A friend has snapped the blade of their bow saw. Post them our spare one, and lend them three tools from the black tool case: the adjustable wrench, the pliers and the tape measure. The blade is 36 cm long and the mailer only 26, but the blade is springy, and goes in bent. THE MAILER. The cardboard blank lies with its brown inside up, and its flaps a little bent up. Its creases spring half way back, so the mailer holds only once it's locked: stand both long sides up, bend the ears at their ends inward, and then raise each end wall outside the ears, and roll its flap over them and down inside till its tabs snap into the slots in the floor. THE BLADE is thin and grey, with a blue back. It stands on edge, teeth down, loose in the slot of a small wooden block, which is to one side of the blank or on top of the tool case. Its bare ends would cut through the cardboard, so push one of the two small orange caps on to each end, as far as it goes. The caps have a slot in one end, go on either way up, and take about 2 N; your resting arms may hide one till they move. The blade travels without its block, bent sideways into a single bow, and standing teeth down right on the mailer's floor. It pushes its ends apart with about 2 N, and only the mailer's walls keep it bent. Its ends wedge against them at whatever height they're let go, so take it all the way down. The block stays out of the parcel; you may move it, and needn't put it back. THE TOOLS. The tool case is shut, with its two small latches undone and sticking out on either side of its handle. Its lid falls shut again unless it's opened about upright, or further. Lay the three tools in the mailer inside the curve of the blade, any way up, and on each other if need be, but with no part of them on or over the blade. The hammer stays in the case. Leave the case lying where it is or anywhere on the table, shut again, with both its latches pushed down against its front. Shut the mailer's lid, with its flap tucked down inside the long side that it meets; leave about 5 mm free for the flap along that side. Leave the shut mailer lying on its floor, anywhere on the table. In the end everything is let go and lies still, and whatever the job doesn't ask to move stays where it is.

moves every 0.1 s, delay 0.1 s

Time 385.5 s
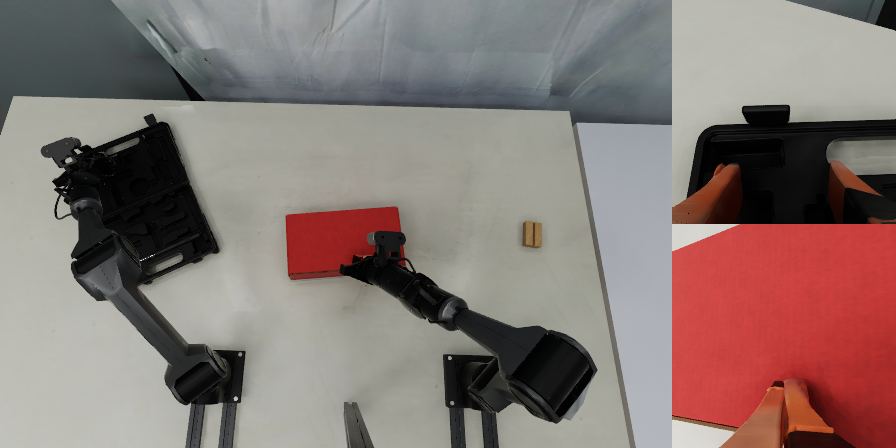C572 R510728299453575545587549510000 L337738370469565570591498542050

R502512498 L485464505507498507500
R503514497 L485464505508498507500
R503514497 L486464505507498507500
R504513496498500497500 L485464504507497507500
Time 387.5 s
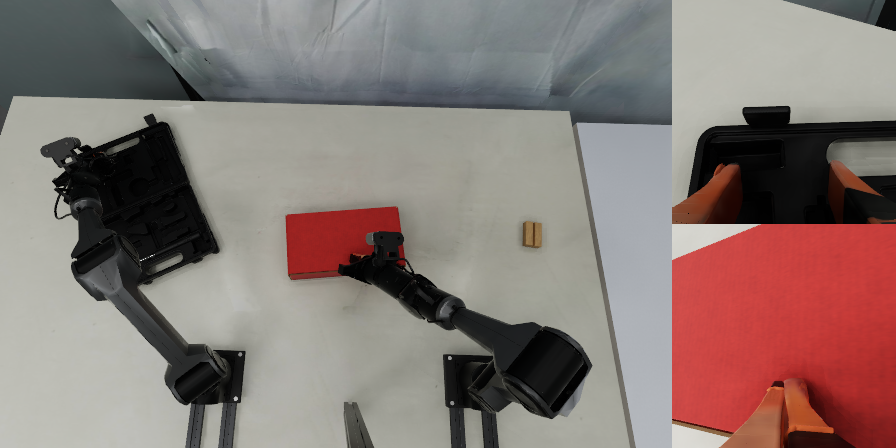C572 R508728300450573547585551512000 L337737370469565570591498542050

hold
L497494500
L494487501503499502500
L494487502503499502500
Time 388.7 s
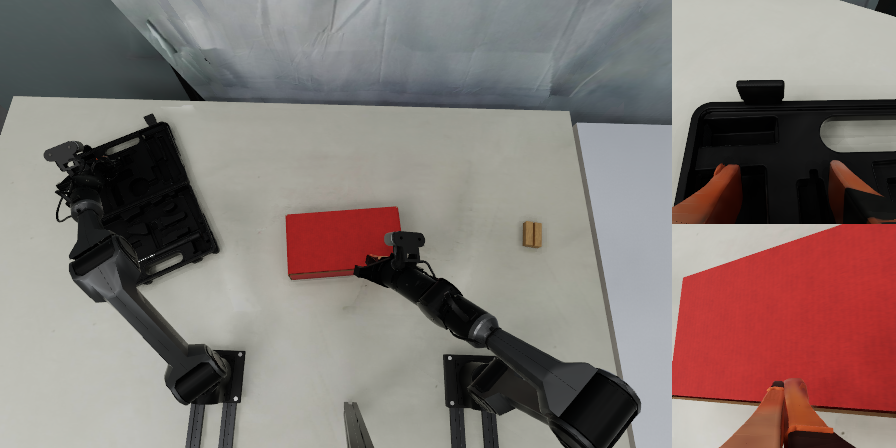C572 R519715296454574549587548508000 L339738367471567569591496542050

R536491490501503496500 L482445501509497509500
R537492490501504496500 L484452502509497509500
R536491490502504496500 L484458502508497508500
R534492490502504496500 L484462501507497507500
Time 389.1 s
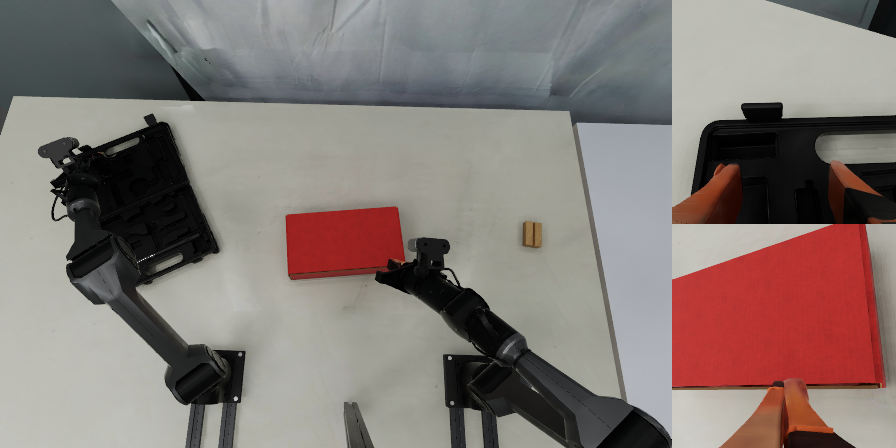C572 R530712293459575551589545505000 L339734367470565570591497541050

R523495493501502497500 L484462501507496507500
R519496495501501497500 L484462502507496507500
R518496496501501497500 L484462502507497507500
R517496495501502498500 L484462502507497507500
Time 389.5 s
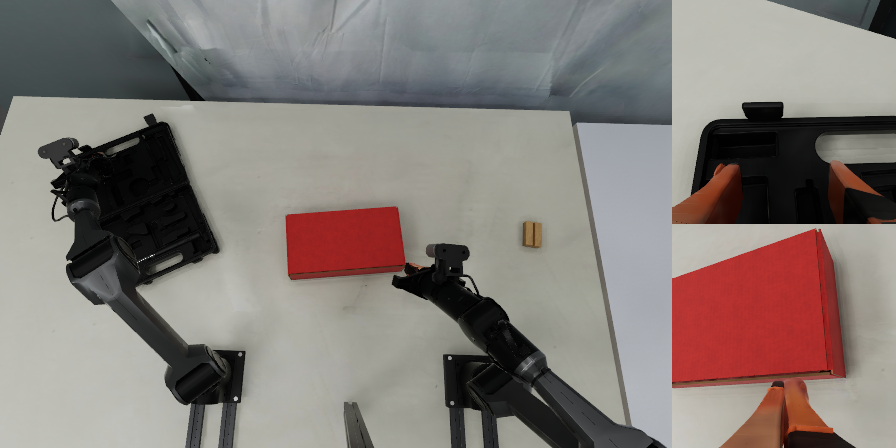C572 R539710291463576554591541503000 L339734367470565570591497542050

R515497495501502498500 L484462502507497507500
R512497496 L484462502507497507500
R511497497501501498500 L484462502507497507500
R510497497 L484462502507497507500
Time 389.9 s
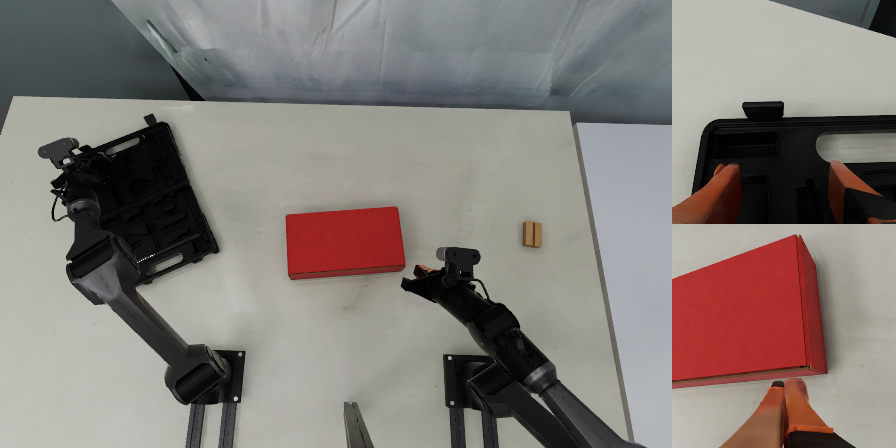C572 R543709289466576555592540502000 L339734367470565570591497542050

R509498497501501498500 L484462502507497507500
R509498497 L484462502507497507500
R507498498 L484462502507497507500
R505499499 L484462502507497507500
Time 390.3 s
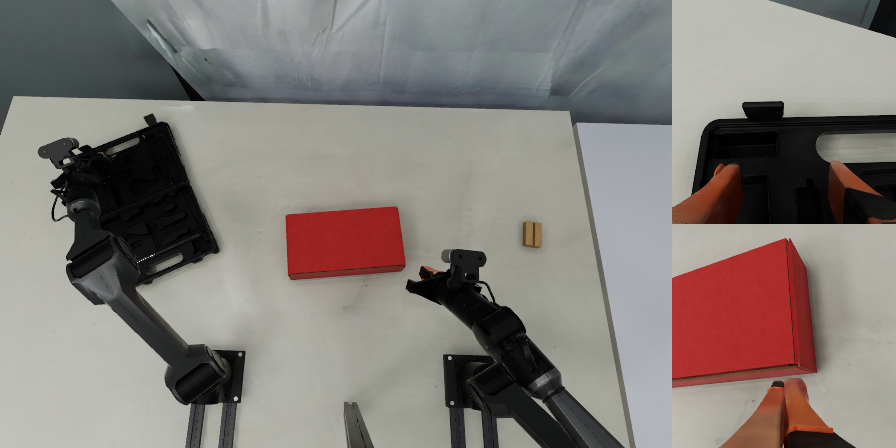C572 R546708289468576556592538501000 L339733367470565570591497542050

R502499499 L486466502507497507500
L490475502505498505500
L495487502503499503500
L499495502
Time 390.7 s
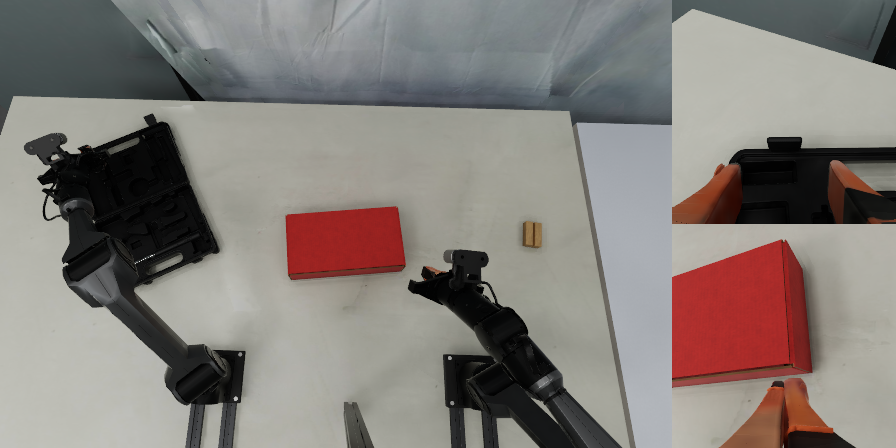C572 R546708289468576556593538501000 L335725367465559572590499544050

L499497501
L499497501
L500497501
L499497501
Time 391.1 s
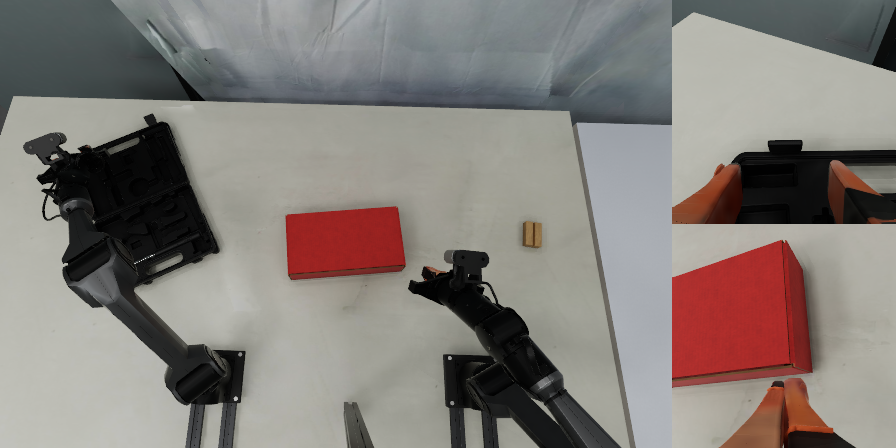C572 R546708289468576556592538502000 L335725368465559573590500544050

L499497501
L500497501
L500497501
L499497501
L499497501
L500497501
L496507508500500500500
L493515514
L494515512499500500500
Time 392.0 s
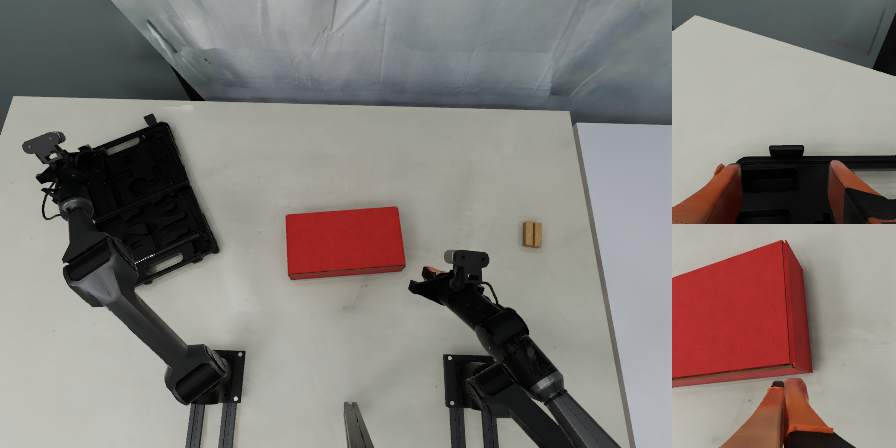C572 R546708289468576556592538502000 L333725370463557573589500545050

L497521512497501498500
L498521512497501498500
L499519512498501498500
L500517510498501498500
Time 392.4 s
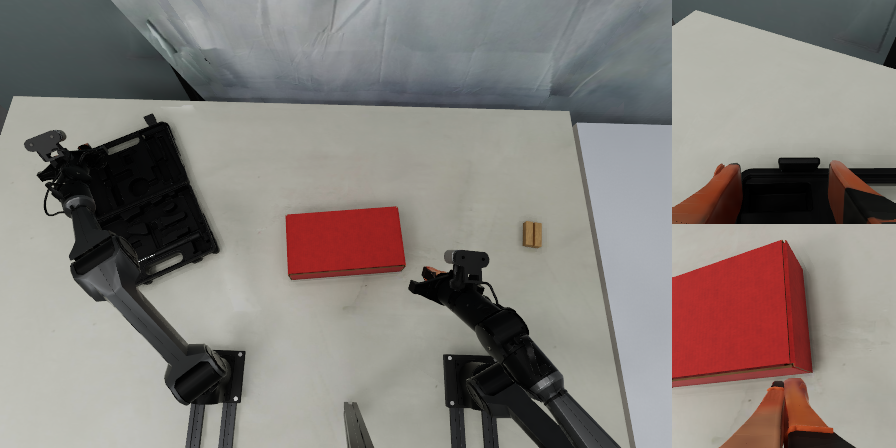C572 R546708289468576556592538502000 L330731372463559572589501545050

L501515510
L502512510
L502510509
L503510509
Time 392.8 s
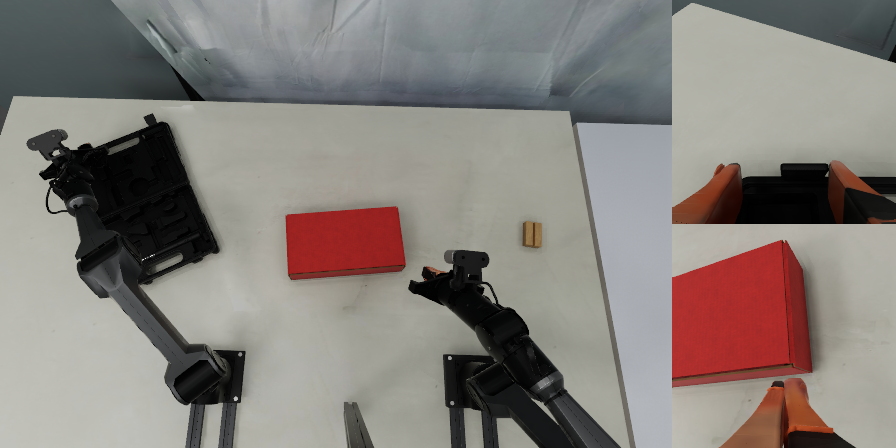C572 R546708289468576556592538502000 L329733374463559572589500545050

L503511509
L503511509
L504509506
L505507504
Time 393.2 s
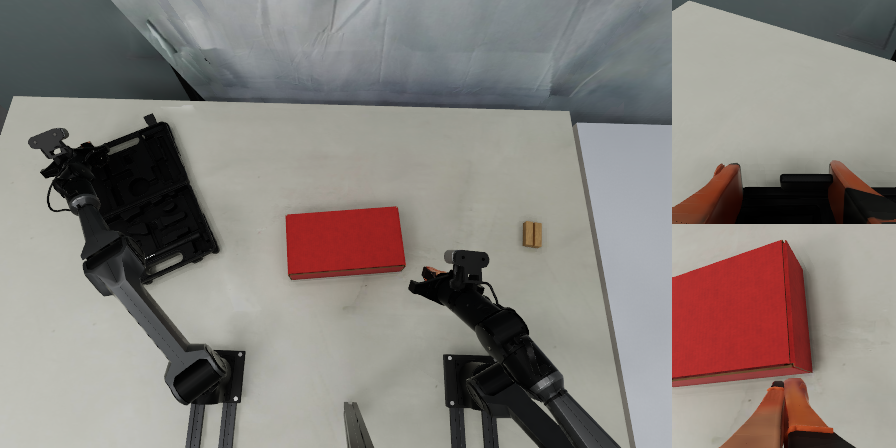C572 R546708289468576556592538502000 L328736376463560571589500545050

L505505503
L505504504
L505504503
L505504503
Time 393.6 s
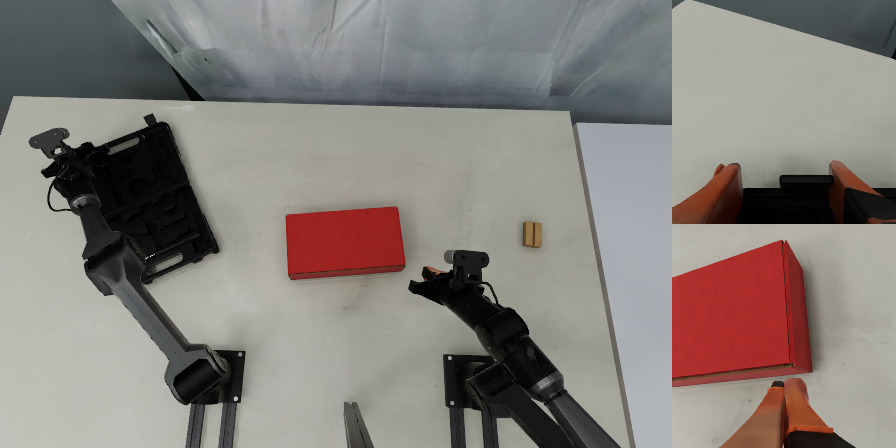C572 R546708289468576556592538502000 L328736377464560571589500545050

L505505503
L506505503
L506505503
L506505503
L506505503
L506505503
L506505503
L508506504
L509507504
L509508504
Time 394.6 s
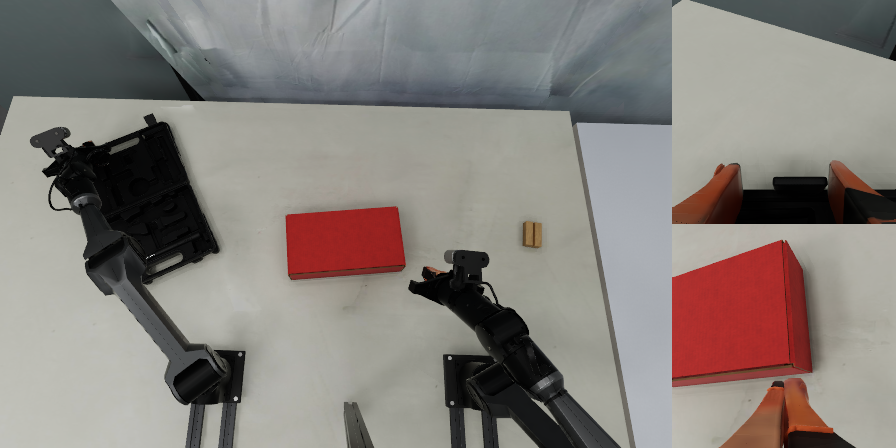C572 R546708289468576556592538502000 L329736377464560572589500545050

L508508504
L505505503
L502503502
L500503500500500501495
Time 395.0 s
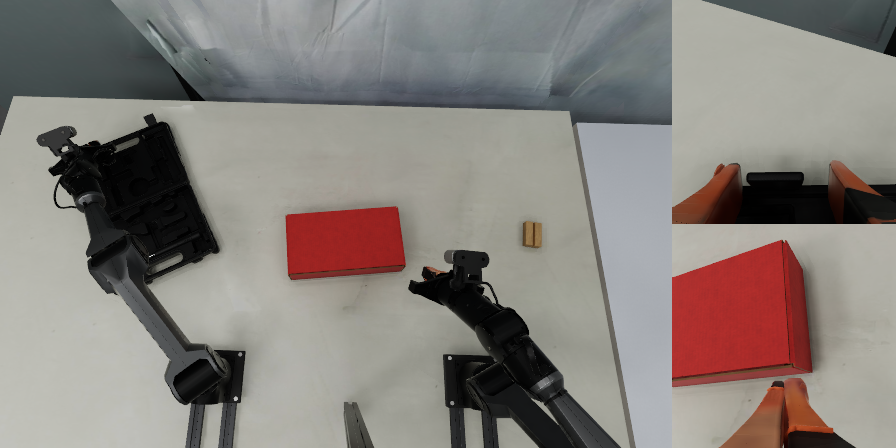C572 R546708289468576556592538502000 L332737378465561571590500544050

L500503500500500501495
L500503500500500501495
L500502500500500500495
L500502500500500500495
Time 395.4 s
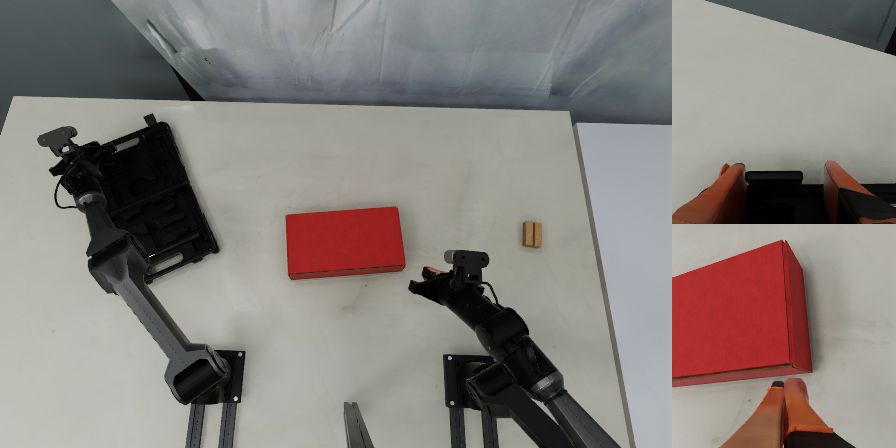C572 R546708289468576556592538502000 L331738378465561571590500544043

L500502500500500500495
L500502500500500500495
L500502500500500500495
L500502500500500500495
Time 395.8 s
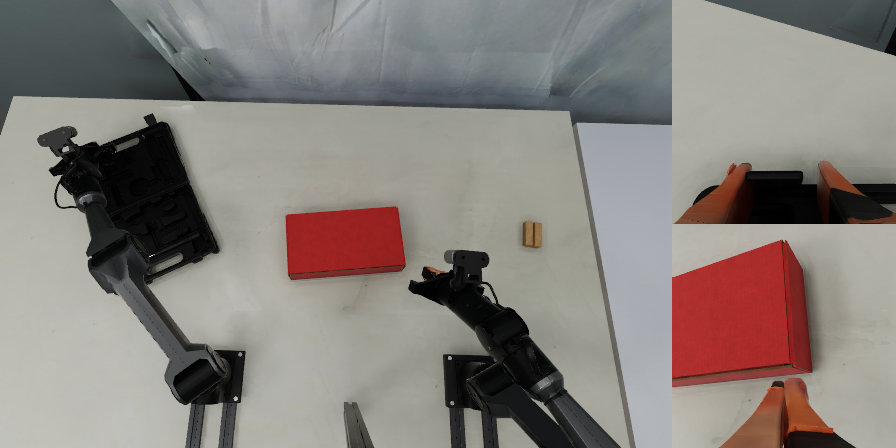C572 R546708289468576556592538502000 L331738378465561571590500544036

L500502500500500500495
L500501500500500500495
L500501500500500500495
L500501500500500500495
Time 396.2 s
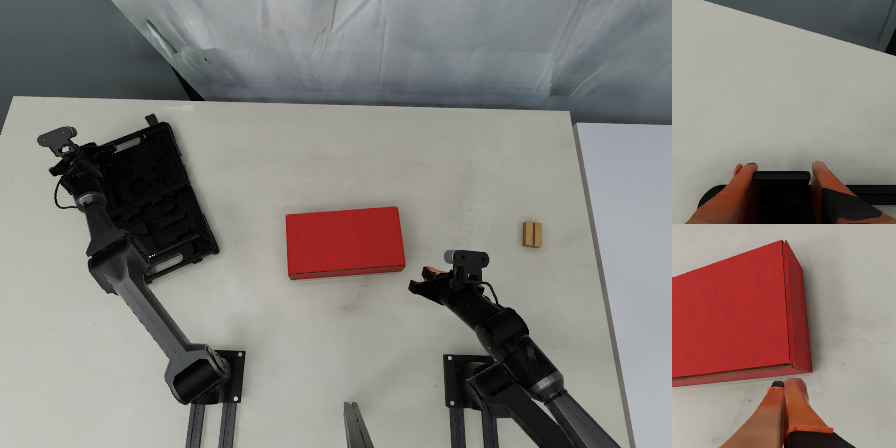C572 R546708289468576556592538502000 L331738378465561571590500544028

L500501500500500500495
L500501500500500500495
L500501500500500500495
L500501500500500500495
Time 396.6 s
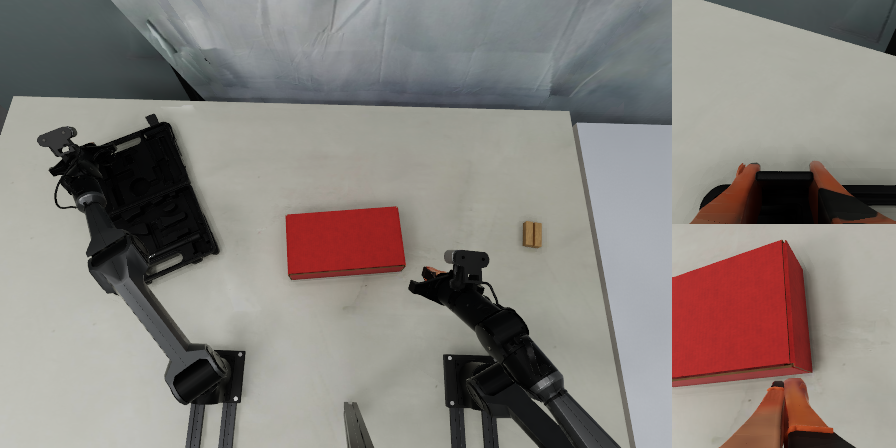C572 R546708289468576556592538502000 L331738378465561571590500544027

L500501500500500500508
hold
hold
hold
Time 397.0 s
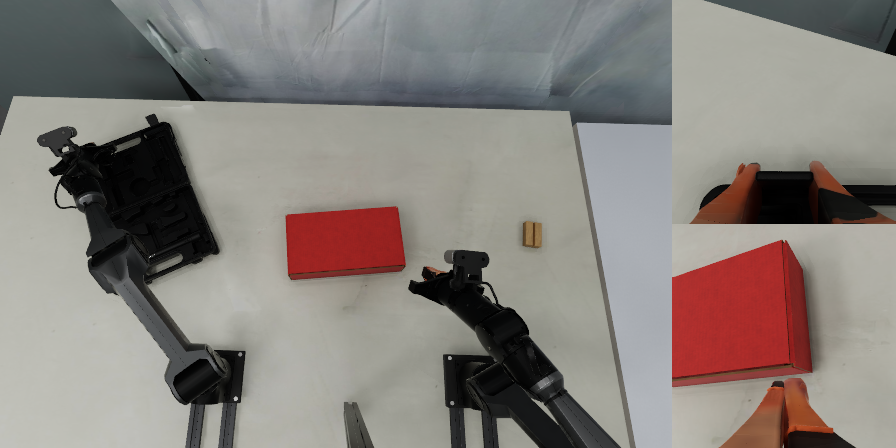C572 R546708289468576556592538502000 L331738378465561571590500544027

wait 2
L501493499
L501486498
L502473495
L503460494
L504444489
L506432486
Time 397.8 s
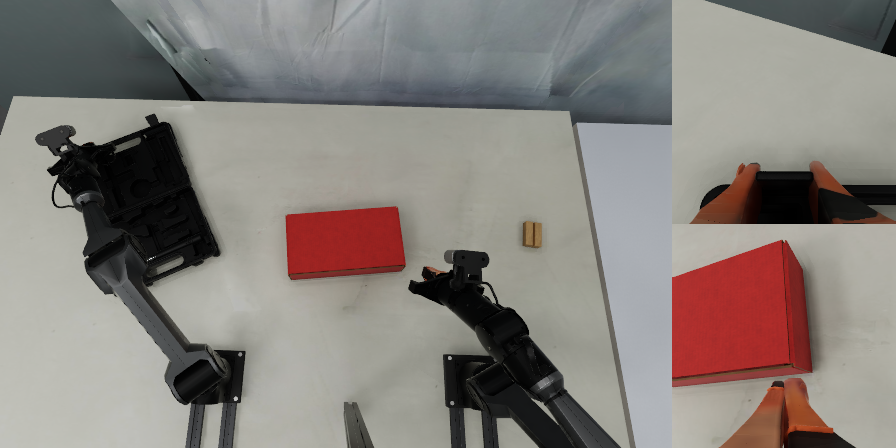C572 R546708289468576556592538502000 L333732377466563570590500544027

L508429480501500501500
L510432475
L512437469500499500500
L513442465499499500500
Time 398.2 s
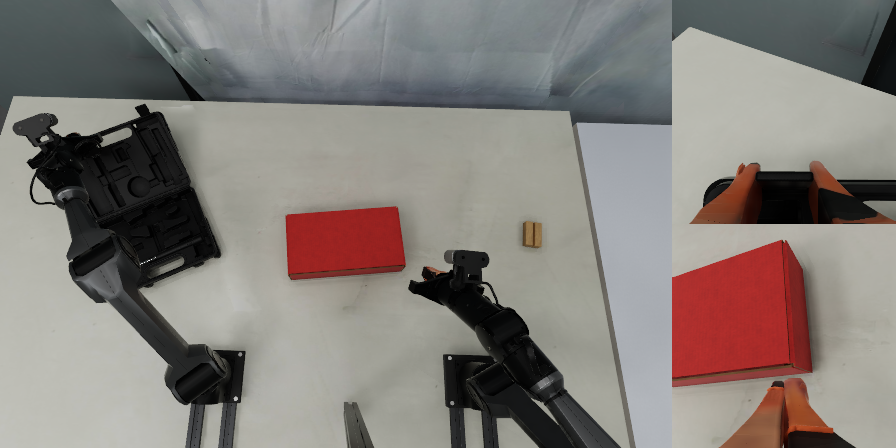C572 R546708289468576556592538502000 L336712370466562571590500544027

L516448461498499499500
L518453458497500499500
L518460457497500499500
L518467458497500498500
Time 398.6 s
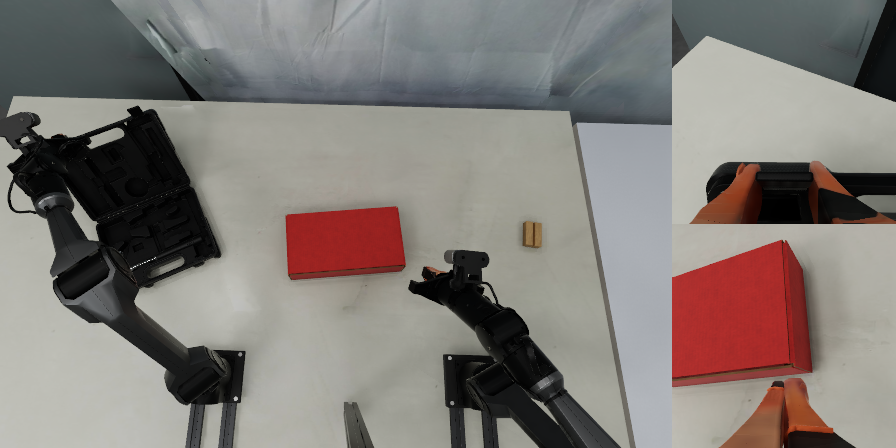C572 R546708289468576556592538502000 L341699360466564569590500544027

L515474465497500498500
L515479464497500498500
L517482461497500498500
L516484464
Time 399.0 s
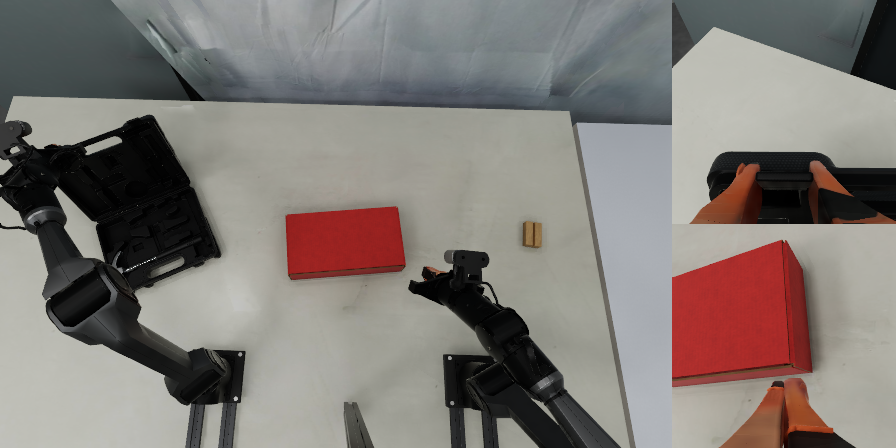C572 R546708289468576556592538502000 L346692349467566567590500544027

L517489462497500498500
L519492460496500498500
L518494462496500498500
L519498462495500497500
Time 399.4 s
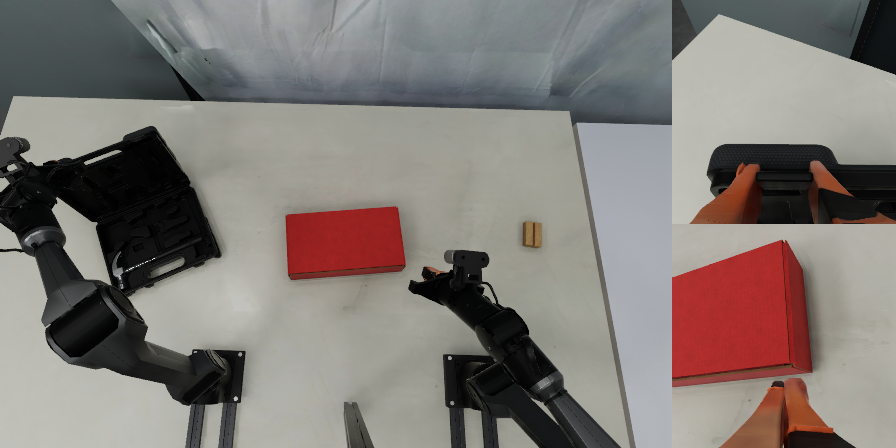C572 R546708289468576556592538502000 L352688336468569565590500544027

L520502460494500497500
L521505459494501497500
L521509459493501496500
L522514458492501496500
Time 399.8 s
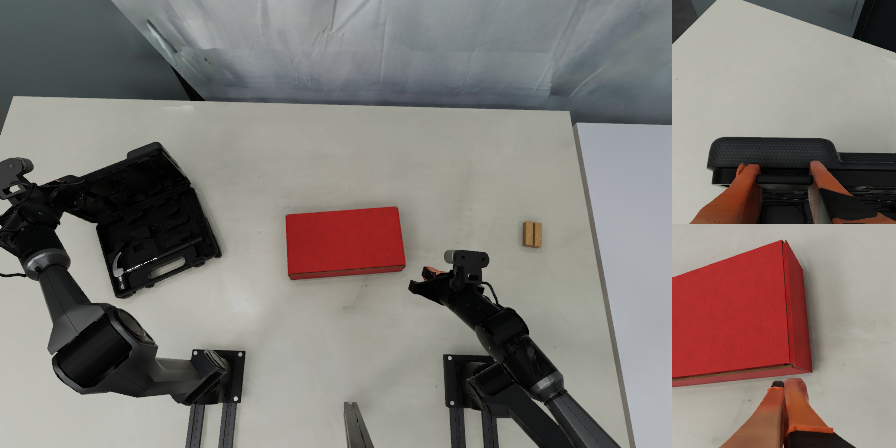C572 R546708289468576556592538502000 L358688324468571563589500545027

L521517460492502496500
L521521460491502495500
L522526461491502495500
L521528462491502495500
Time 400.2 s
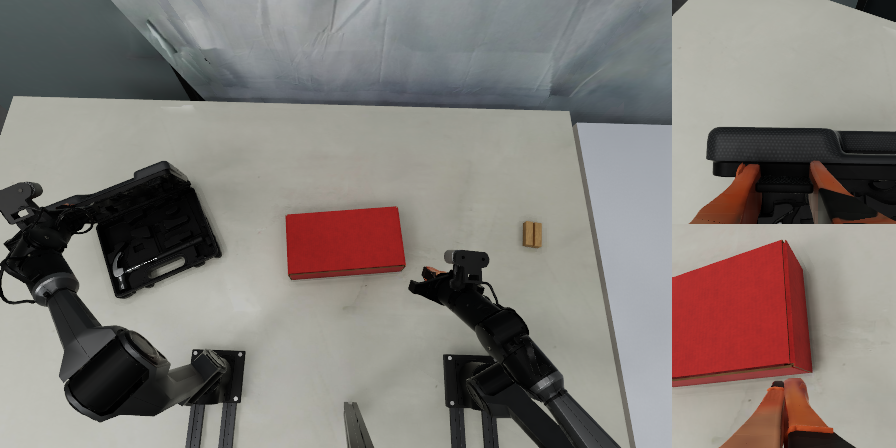C572 R546708289468576556592538502000 L363691312470575559589500545027

L521532463491502495500
L521536465490502494500
L520537467490502494500
L518541469491501494500
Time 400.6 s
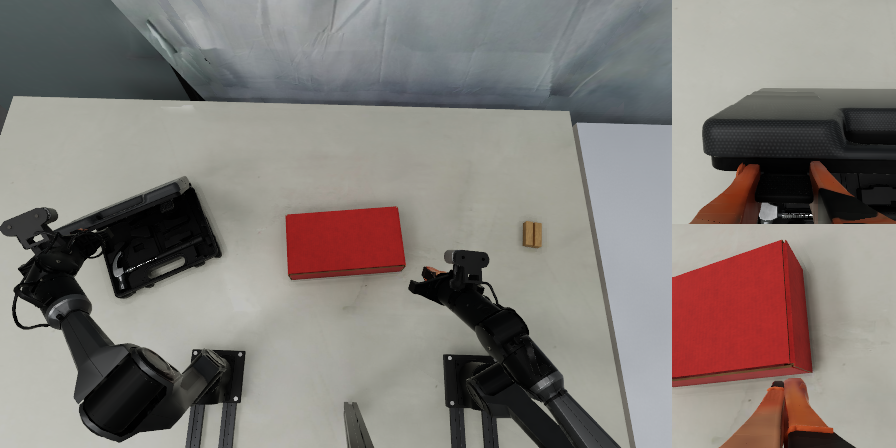C572 R546708289468576556592538502000 L368697303471579554589501545028

L517544470491501494500
L517543473492501494500
L515543476492502495500
L513542479493501496500
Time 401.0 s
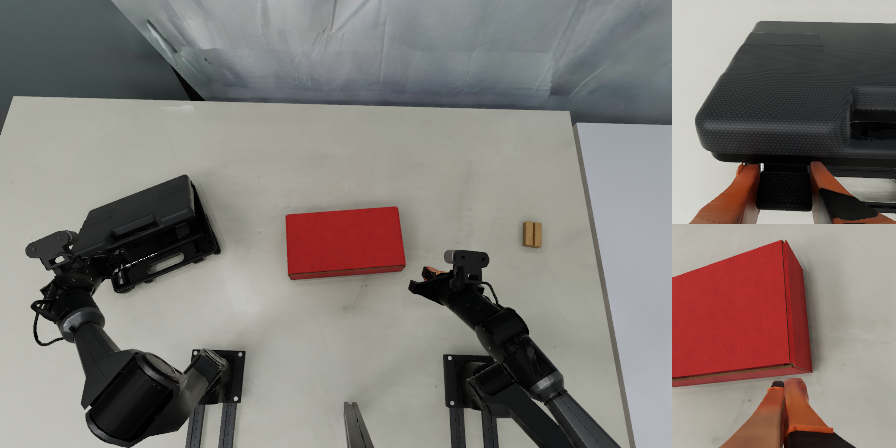C572 R546708289468576556592538502000 L373711292476585547589500545028

L511540481494501497500
L510542484494501496500
L508541486495501497500
L506537489495501497500
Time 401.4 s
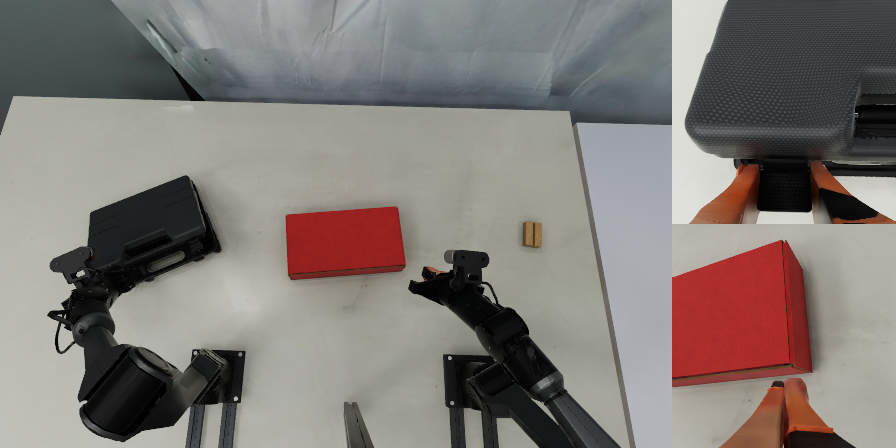C572 R546708289468576556592538502000 L376725287479589542590500544028

L504531492495500497500
L503526494496500497500
L502521496497500498500
L502517497497500498500
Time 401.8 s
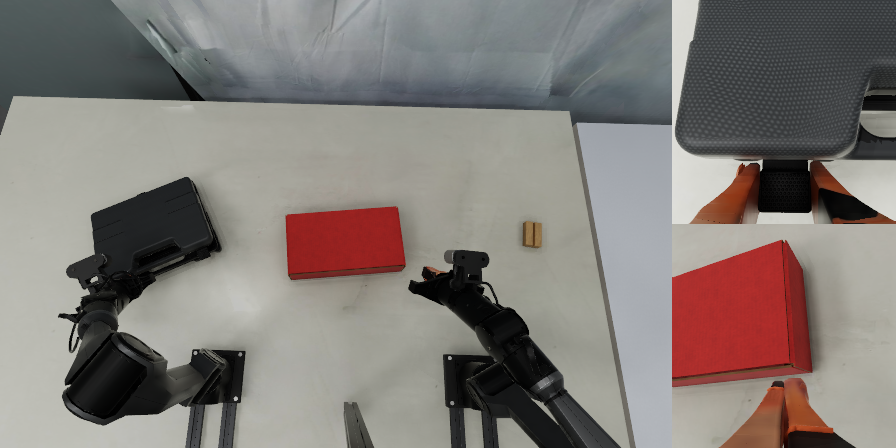C572 R546708289468576556592538502000 L377734285482591538590500544028

L502512498
L501510498
L501510498498499499500
L501510499
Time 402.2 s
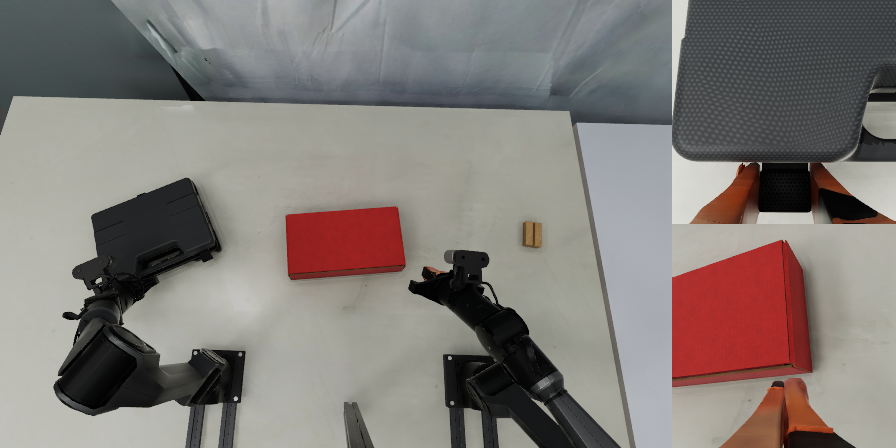C572 R546708289468576556592538502000 L377738284483592536590500543028

L501510499497499498500
L501510499497499498500
L501507499
L500503500
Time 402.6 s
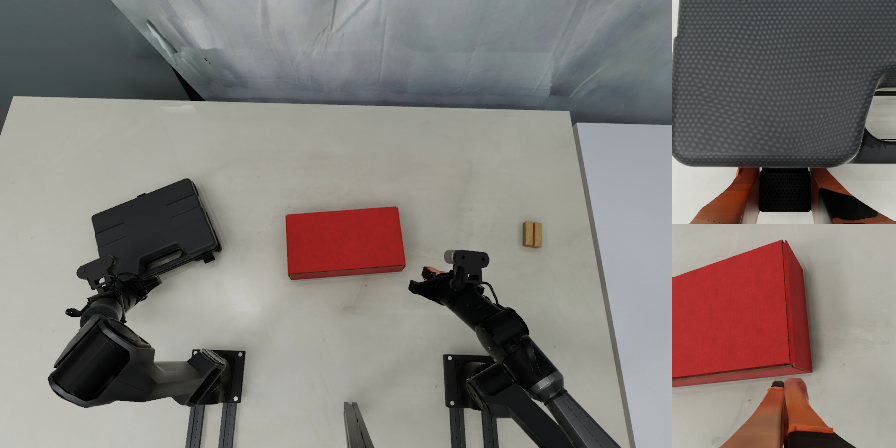C572 R546708289468576556592538502000 L378741284484593533590500544028

hold
hold
hold
L500502500501500500518
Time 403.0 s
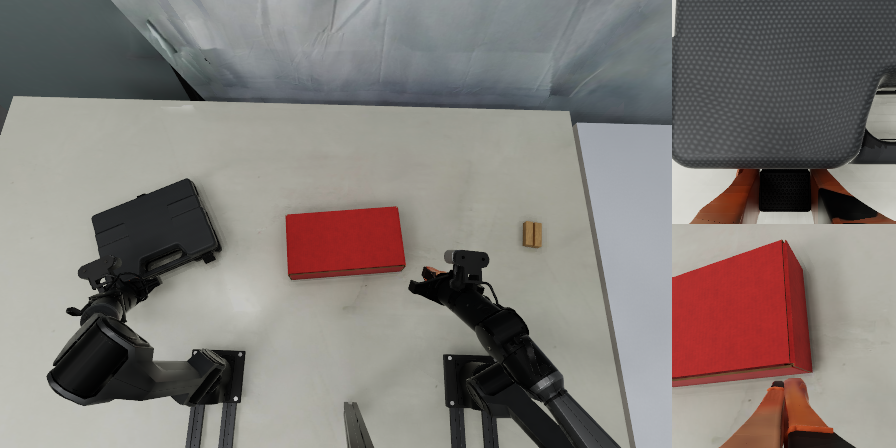C572 R546708289468576556592538502000 L378741284484593533590500544027

L500503500501500500518
L500502500500500500509
L501502499
L503491495499498503500
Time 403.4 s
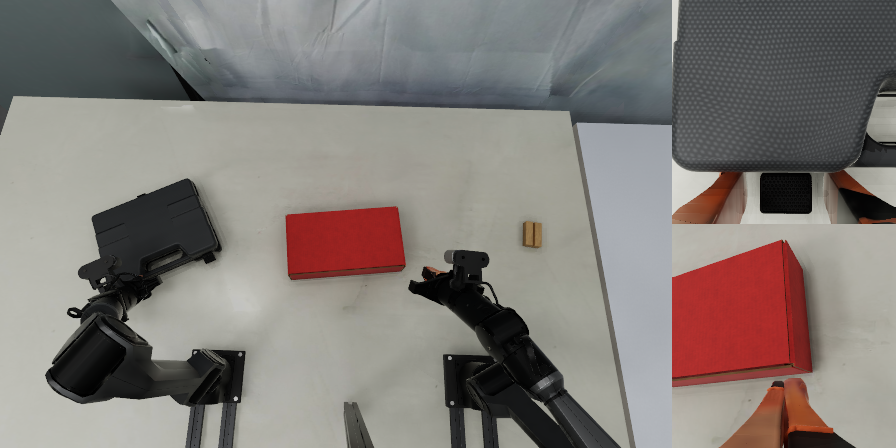C572 R546708289468576556592538502000 L377742284484593533590500544044

L504482492497499506500
L506474489496498509500
L507472487495498510500
L505483491502497512460
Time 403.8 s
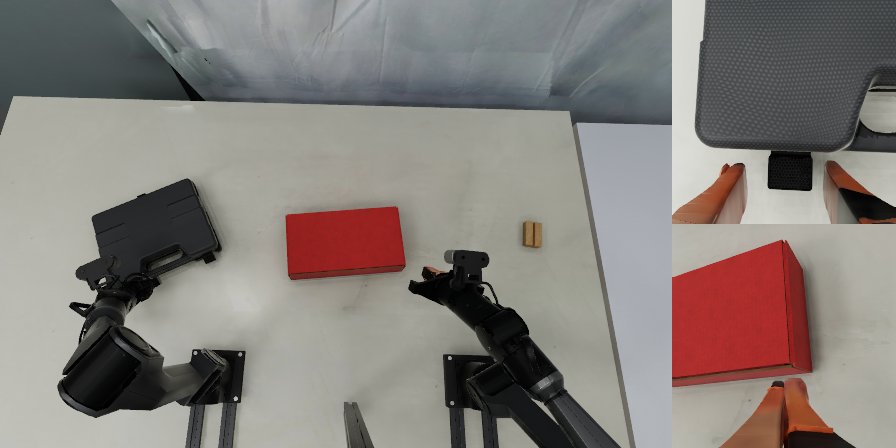C572 R546708289468576556592538502000 L378736282476592530588508546044

L503495495509496513460
L501503501515497514471
L499502505518496515491
L497501505519496516500
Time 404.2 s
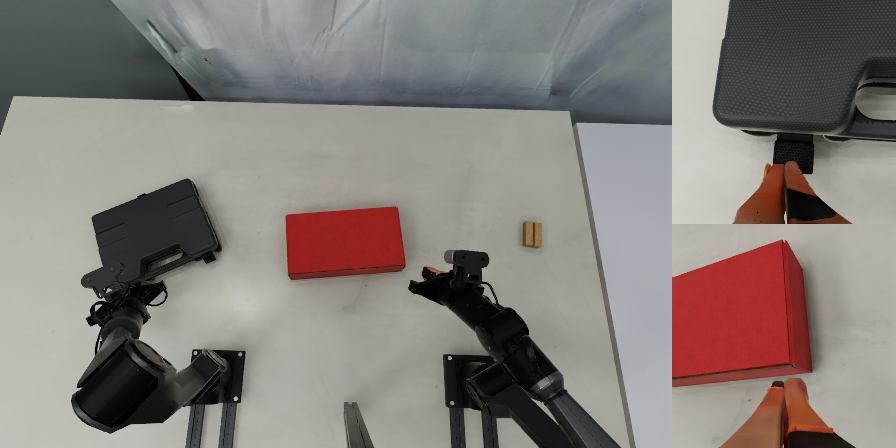C572 R546708289468576556592538502000 L379734281460583539584516552000

L497502504519496515500
L497508504513498510500
L498513505507500506500
L499516504503501503500
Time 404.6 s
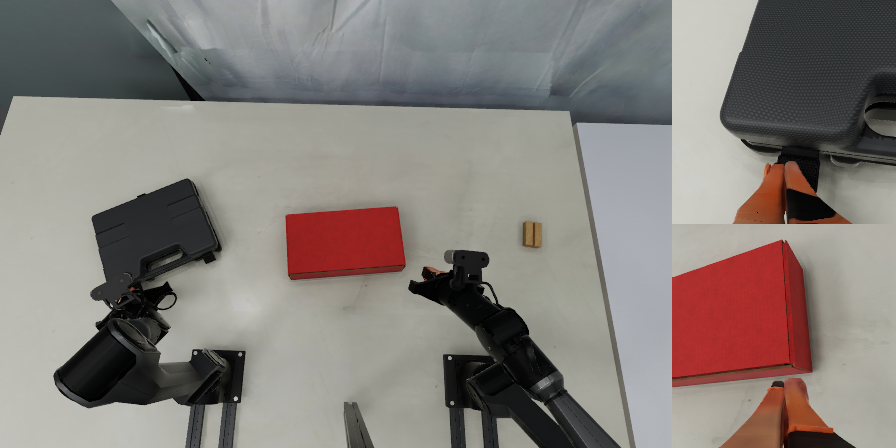C572 R546708289468576556592538502000 L377738282449571549580517558000

L501517502
L501516501
L501515501
L500510505
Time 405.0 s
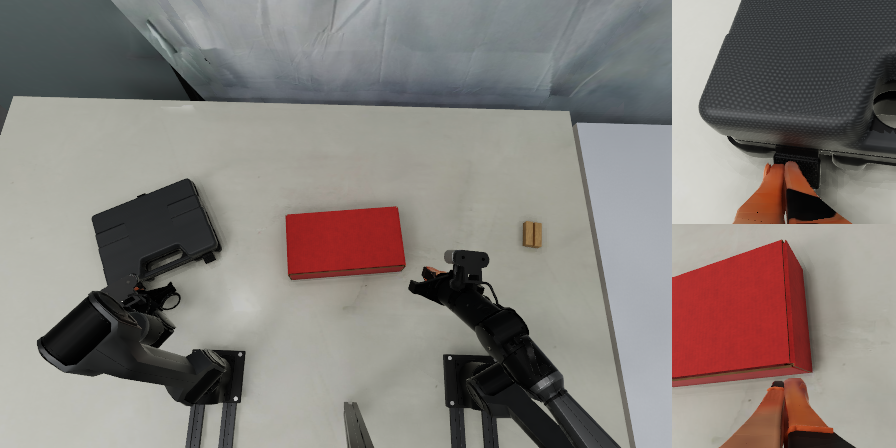C572 R546708289468576556592538502000 L377744283448570550580518558000

L498506510501502499500
L495502514
L493500516
L496501511
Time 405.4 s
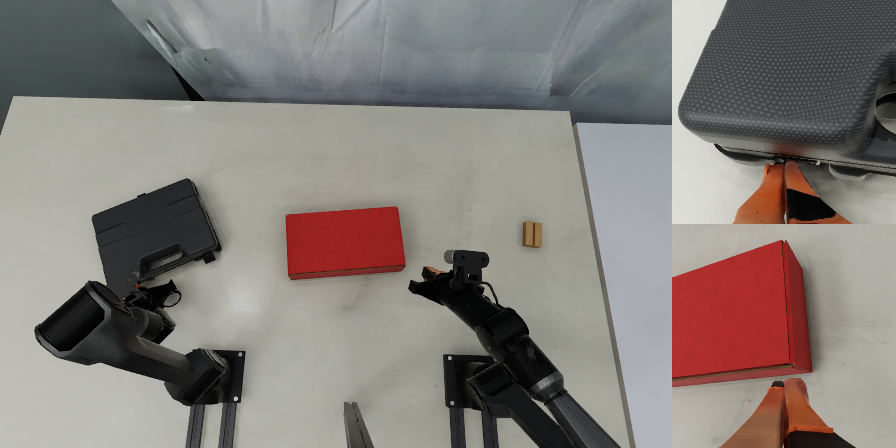C572 R546708289468576556592538502000 L376745285449570551580517557000

L498500507
L504495492
L510491480499499501500
L524480483499501498500
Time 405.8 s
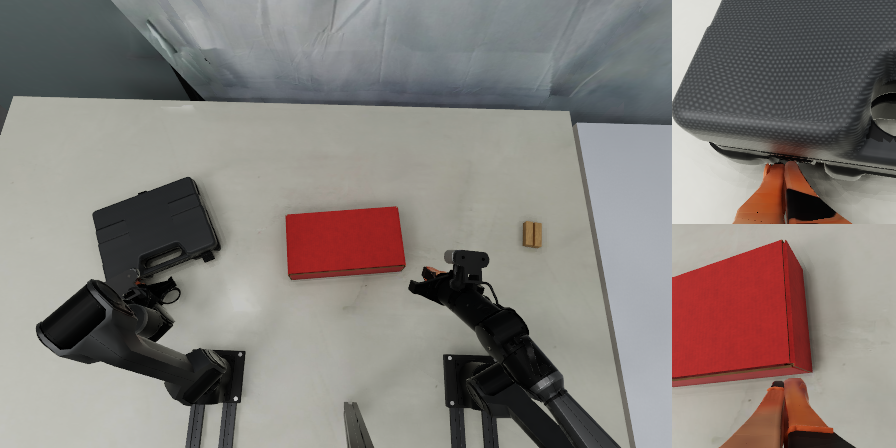C572 R546708289468576556592538502000 L376744285450570551581516557000

L537471491500505496500
L543475500500508492500
L545483505500508490500
L538490505500507490500
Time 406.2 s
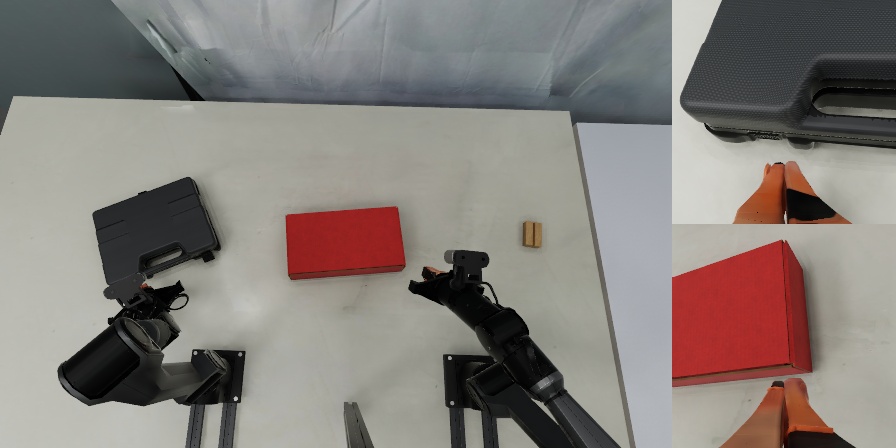C572 R546708289468576556592538502000 L388735285457571556585511551000

L537494508501508490500
L538497511502508489500
L536498512501508491500
L536499514501509491500
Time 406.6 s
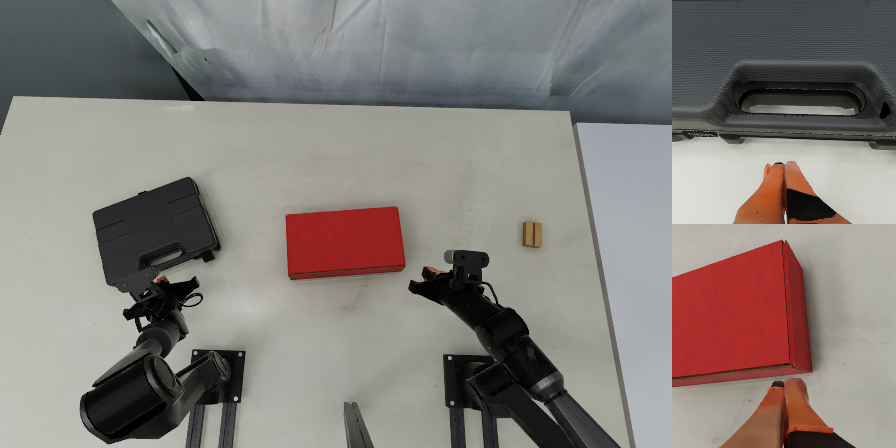C572 R546708289468576556592538502000 L399733289469573561590502544000

L535498515502508491500
L531497516503507491500
L520496512502505494500
L516496510502504495500
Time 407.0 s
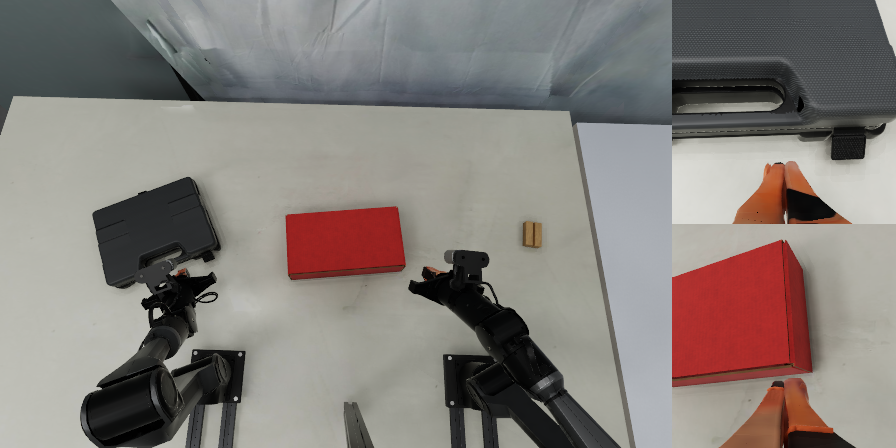C572 R546708289468576556592538502000 L410733294482574565593491535000

L516497509501504496500
L516497509501504496500
L514497508501504497500
L511497507501502497500
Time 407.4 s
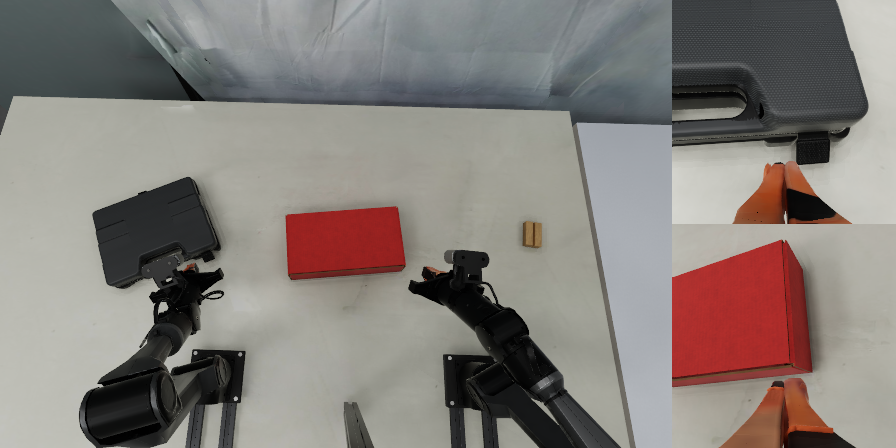C572 R546708289468576556592538501000 L415732296488574566594487531000

L510498506500502498500
L509499505500502498500
L508499504500502498500
L508499504
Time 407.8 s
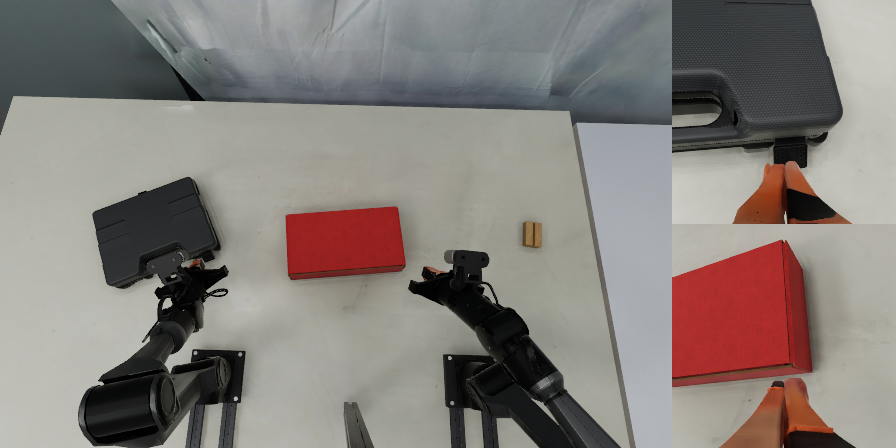C572 R546708289468576556592538501000 L418731298491573567595485529000

L506500504
L503500502
hold
hold
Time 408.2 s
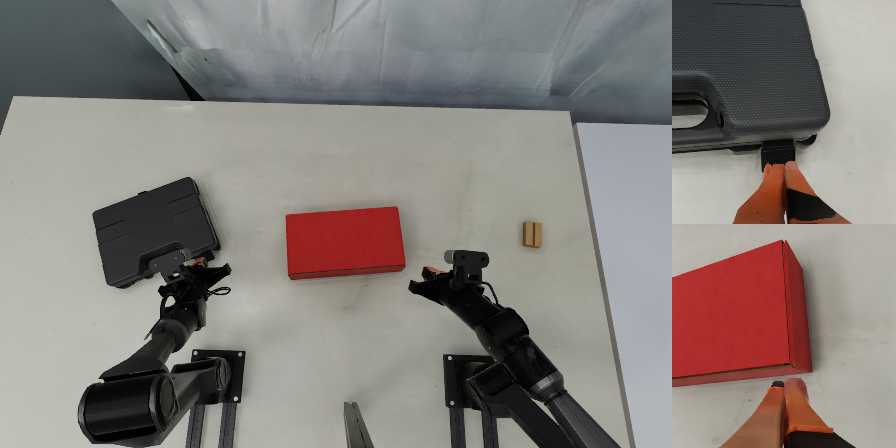C572 R546708289468576556592538501000 L420731299493573568594483528000

hold
L499511506501502500500
L498521512503502501500
L499522512505502501500
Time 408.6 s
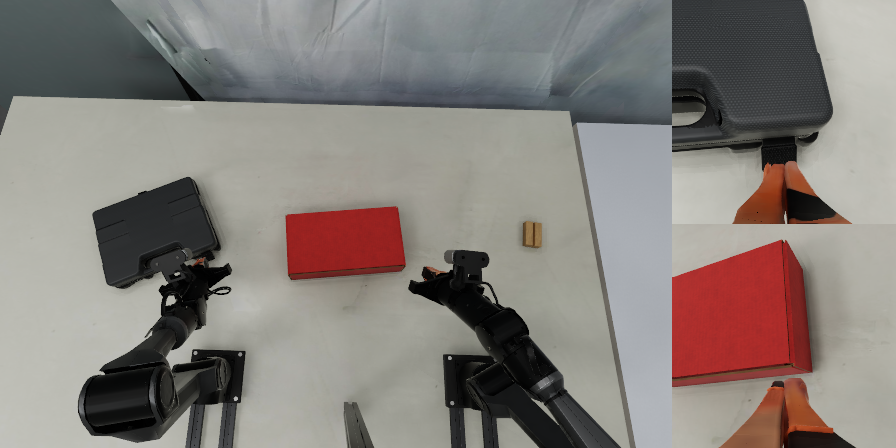C572 R546708289468576556592538501000 L420735301494574567595484527000

L498518508505501501500
L499515502
L499514499
L499514499
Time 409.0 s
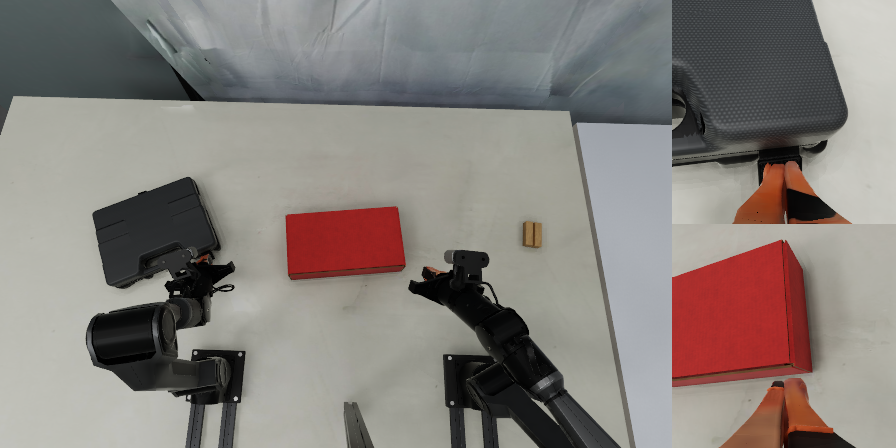C572 R546708289468576556592538501000 L419741303494571570595483526000

L499513500
L497509503
L495505507500499500500
L493501512
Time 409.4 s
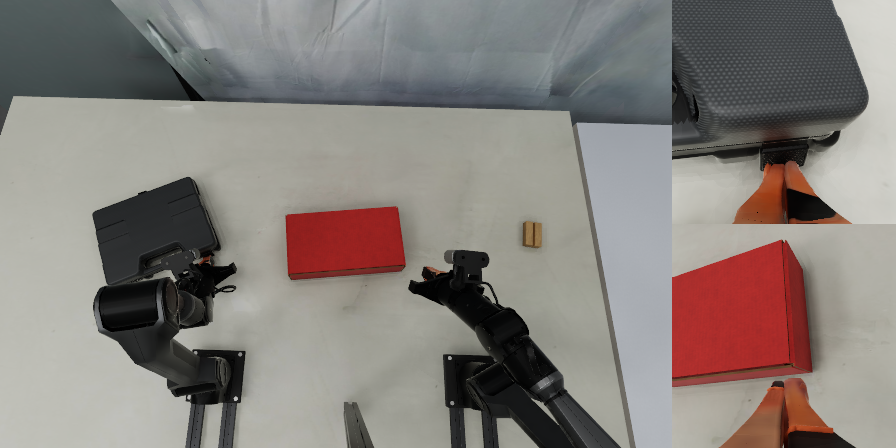C572 R546708289468576556592538501000 L419745304493572569595484526000

L492500515501499501500
L495501509
L496500505
L503495491
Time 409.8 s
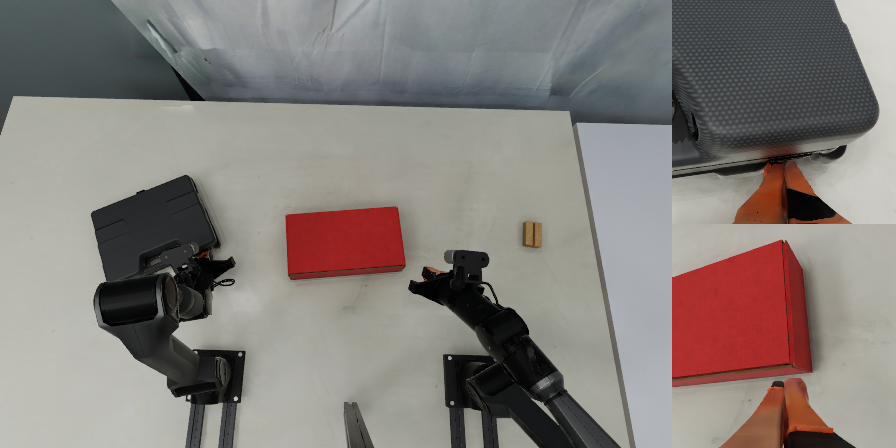C572 R546708289468576556592538501000 L418746307493572569595484526000

L508491479501501499500
L504473476499500500500
L499458478497498500500
L491453478495496502500
